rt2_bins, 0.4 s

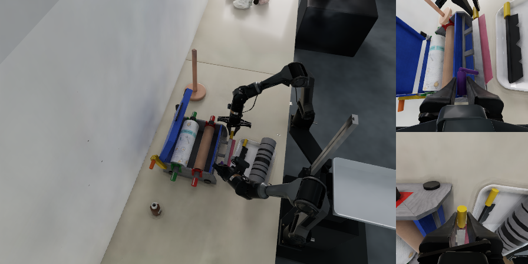R 330 -115 86, -1 27 -96, -100 1 1, 16. L 345 104 125, 51 -61 -61, -77 -1 -64, 16. Camera 316 639 1234, 13 -52 -84, -97 -25 0

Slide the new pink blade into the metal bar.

0 128 137 128 128 128 128 255 128 128 128 128 128 128 231
